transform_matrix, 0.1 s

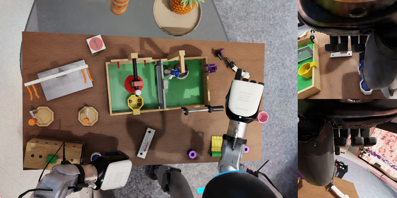R 355 -221 285, 59 -44 -68, -78 -8 -63, 34, tips -30 -71 206, -28 -122 215, -11 -72 124, 12 -75 124, 33 -86 130. L 79 176 237, -2 3 -100, -28 -96 -2, 15, tips 3 86 197, 4 118 204, 10 76 122, 32 81 120, 54 87 122. Camera 314 189 1016, -4 -18 -98, 3 -98 18
right matrix: -0.222 -0.776 0.591 0.355 -0.894 -0.079 -0.441 -0.221 0.389 -0.626 -0.676 0.285; gripper: 0.034; thumb: -0.030 -0.071 0.206; index: -0.028 -0.122 0.215; middle: -0.011 -0.072 0.124; ring: 0.012 -0.075 0.124; little: 0.033 -0.086 0.130
left matrix: 0.961 -0.276 -0.023 0.079 -0.276 -0.961 0.028 0.176 -0.029 -0.020 -0.999 0.237; gripper: 0.015; thumb: 0.003 0.086 0.197; index: 0.004 0.118 0.204; middle: 0.010 0.076 0.122; ring: 0.032 0.081 0.120; little: 0.054 0.087 0.122

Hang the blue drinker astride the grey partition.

right matrix: -0.223 -0.775 0.592 0.355 -0.894 -0.079 -0.441 -0.221 0.389 -0.628 -0.675 0.284; gripper: 0.032; thumb: -0.030 -0.070 0.206
left matrix: 0.979 -0.203 -0.013 0.102 -0.203 -0.979 0.006 0.148 -0.014 -0.003 -1.000 0.265; gripper: 0.000
